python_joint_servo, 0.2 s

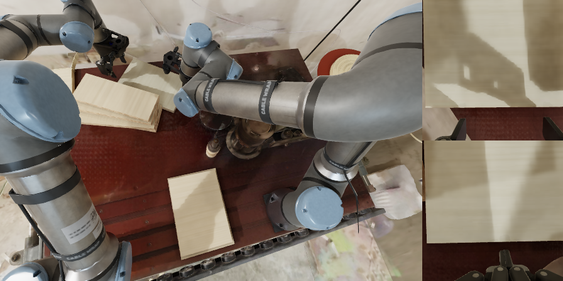R joints -51 -114 -108 -42 92 -18, 543 -90 39, 7 10 -99, 83 -56 0, 0. L joints -93 -133 -75 -66 84 120, 711 165 29, -6 -10 -99, -83 55 -1, 84. Camera 83 -1 748, 30 -19 -93, -24 -96 12
right.servo_j([-0.897, -1.990, -1.877, -0.732, 1.610, -0.310])
right.gripper.move(0.000)
left.servo_j([-1.624, -2.313, -1.302, -1.152, 1.469, 2.099])
left.gripper.move(0.084)

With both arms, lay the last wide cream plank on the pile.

right.servo_j([-0.896, -2.024, -1.891, -0.687, 1.610, -0.309])
left.servo_j([-1.626, -2.338, -1.320, -1.113, 1.468, 2.098])
left.gripper.move(0.083)
